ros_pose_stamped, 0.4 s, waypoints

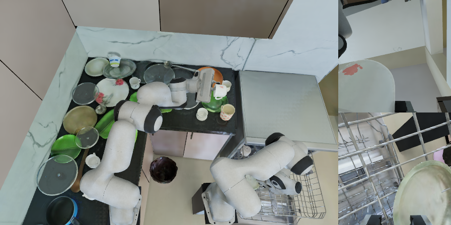R 90 -654 -291, 21 35 -91, 45 80 40, 28. L 537 -273 318, -33 -83 45, 93 -20 31, 6. Camera -132 10 1250, 48 -1 -88, -3 -100 -1
right_pose: {position: {x: 0.0896, y: -0.6543, z: -0.2907}, orientation: {x: 0.249, y: 0.946, z: 0.198, w: 0.059}}
right_gripper: {position: 0.0276}
left_pose: {position: {x: 0.5371, y: -0.2732, z: 0.3185}, orientation: {x: 0.481, y: 0.211, z: -0.609, w: 0.594}}
left_gripper: {position: 0.0061}

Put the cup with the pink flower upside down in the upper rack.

right_pose: {position: {x: 0.0692, y: -0.6563, z: -0.1799}, orientation: {x: -0.007, y: 0.985, z: 0.170, w: 0.043}}
right_gripper: {position: 0.0335}
left_gripper: {position: 0.0000}
